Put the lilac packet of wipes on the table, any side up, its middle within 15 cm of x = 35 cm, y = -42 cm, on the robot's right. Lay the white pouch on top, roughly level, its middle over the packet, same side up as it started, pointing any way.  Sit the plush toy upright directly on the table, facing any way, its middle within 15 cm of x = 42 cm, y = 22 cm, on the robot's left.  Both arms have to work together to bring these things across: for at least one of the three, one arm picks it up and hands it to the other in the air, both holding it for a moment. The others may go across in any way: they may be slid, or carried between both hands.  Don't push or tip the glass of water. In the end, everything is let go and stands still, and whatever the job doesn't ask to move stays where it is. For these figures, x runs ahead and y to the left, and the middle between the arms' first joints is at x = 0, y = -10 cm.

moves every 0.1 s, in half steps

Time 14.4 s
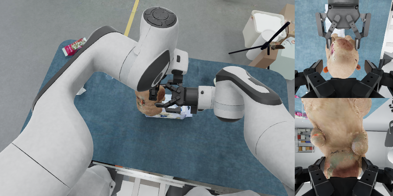C569 R509677323402518511489500401069e569585227 L508657323500600500489500401085e442586222

R504494499
R502494500
R502494498
R502494498
R502496498
hold
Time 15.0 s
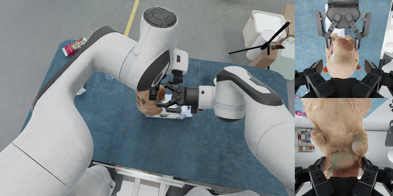C569 R509677323402518511489500401069e569585227 L508657323500600500489500401085e442586222

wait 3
L496522503
L493542507500498500500
L493554507
L499544506
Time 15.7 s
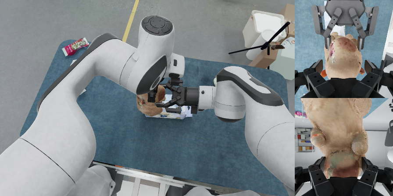C569 R509677322402518511489500401069e569585227 L506665324500600499490499400085e442586223

L502524502
L502520500
L500520502
L500522502
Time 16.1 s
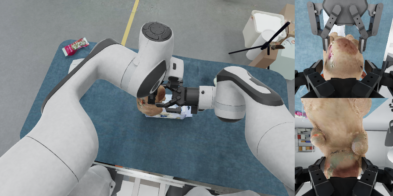C569 R509677322402518511489500401069e569585227 L506669324500600500490500400085e443585224

L500518502
L500516500
L502516500
L502518502
